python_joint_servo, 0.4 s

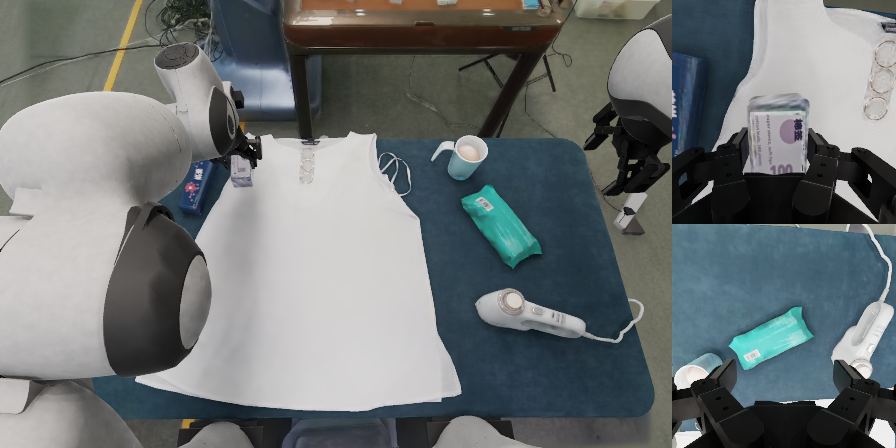R joints -6 -7 -16 -123 -3 114 24, 466 -444 306, -5 -1 -100, -100 -2 5, 85. L joints -18 26 17 -113 -15 140 -39, 623 230 106, 4 -4 -100, 4 -100 4, 47. Camera 151 3 837, 39 0 -92, -2 -100 -1
right.servo_j([-0.104, -0.115, -0.271, -2.144, -0.060, 1.991, 0.421])
right.gripper.move(0.085)
left.servo_j([-0.314, 0.456, 0.303, -1.972, -0.264, 2.435, -0.674])
left.gripper.move(0.047)

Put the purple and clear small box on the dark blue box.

left.servo_j([-0.198, 0.452, 0.306, -1.944, -0.230, 2.368, -0.418])
left.gripper.move(0.007)
